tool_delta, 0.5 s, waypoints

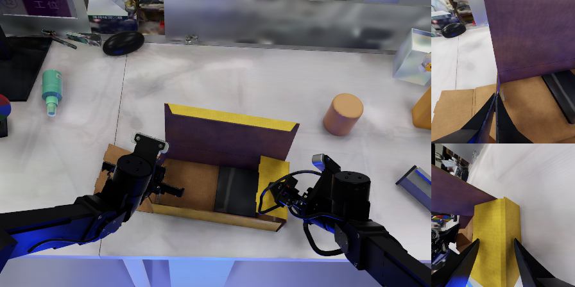R 197 787 351, -50 62 61, 73 68 -10, 58. L -71 791 413, 27 55 79, 94 1 -34, 3. Camera 857, 6 86 51, 100 -7 0

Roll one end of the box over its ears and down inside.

R498505517461500476493 L500500500500500500497
